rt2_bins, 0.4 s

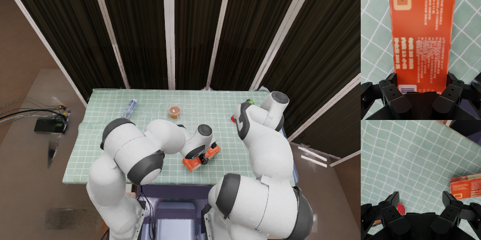R 396 -375 259, 5 2 -100, -47 88 -1, 78. L 313 -112 67, -2 1 -100, -77 -63 1, 77. Camera -113 -8 1181, 52 1 -85, 6 -100 2

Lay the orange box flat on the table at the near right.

0 134 106 134 124 130 118 21 128 128 118 128 128 128 142
